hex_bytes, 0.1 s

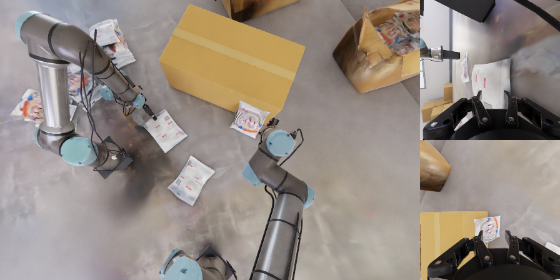R 252 823 200, 14 93 33, -37 36 -86, 60. L -352 1128 369, 53 57 -63, -37 82 43, 59. Camera 1165, 0 98 20, 100 0 0

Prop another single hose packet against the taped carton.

80080080080080080050A8017D77EF89B7FE80551D
